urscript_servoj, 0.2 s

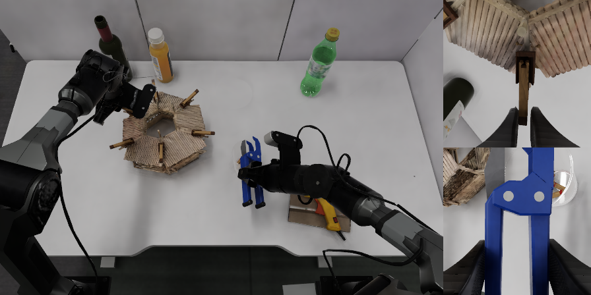R joints 32 84 -42 38 25 4, 258 -79 138, 34 52 -79, 4 -84 -54, 47. L joints -14 109 -91 17 61 88, 436 253 152, 28 19 -94, -91 36 -19, 10. Camera -5 -8 859, 42 0 -91, 1 -100 0
servoj([0.5623, 1.4682, -0.7327, 0.6676, 0.4387, 0.0782]) # right
rq_move(135) # right
servoj([-0.2360, 1.9069, -1.5808, 0.3014, 1.0696, 1.5354]) # left
rq_move(230) # left

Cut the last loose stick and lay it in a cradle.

servoj([0.4654, 1.5140, -0.8053, 0.6423, 0.5238, -0.0867]) # right
servoj([-0.2365, 1.9051, -1.5828, 0.3008, 1.0732, 1.5363]) # left
rq_move(201) # left
